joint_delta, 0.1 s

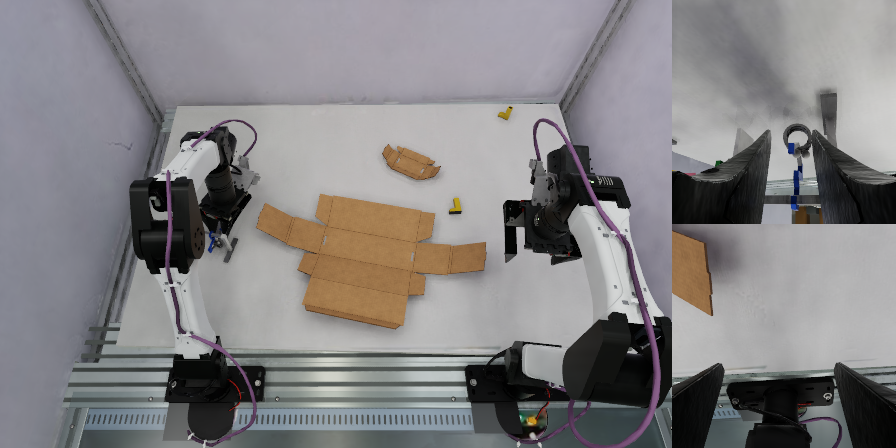R joints -6 73 66 -70 -1 -1, 212 -327 152, 23 -2 -97, -9 -100 0, 84. L joints 0 122 93 -69 -5 25, 342 331 36, -12 7 -99, -43 -90 -1, 31. Camera -167 21 946, 50 4 -87, 0 -100 -4

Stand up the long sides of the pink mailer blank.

R500500500500500500501 L486544597441502486499
